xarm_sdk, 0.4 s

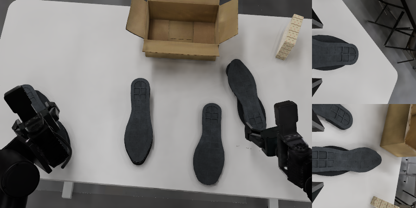R 514 -230 85, 66 27 -70, 38 -92 0, 79. L 431 375 127, 51 49 -71, 69 -73 0, 78. Camera 142 6 1094, 36 5 -93, 15 -99 0
right.set_servo_cartesian([514.3, -229.9, 85.5, -179.9, -45.2, 22.6])
right.set_gripper_position(630)
left.set_servo_cartesian([431.2, 375.4, 127.3, 180.0, -45.0, 43.4])
left.set_gripper_position(626)

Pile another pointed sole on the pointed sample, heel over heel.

right.set_servo_cartesian([514.7, -236.4, 86.1, -179.7, -44.7, 22.4])
right.set_gripper_position(633)
left.set_servo_cartesian([431.2, 375.4, 127.2, 179.9, -44.9, 43.5])
left.set_gripper_position(632)
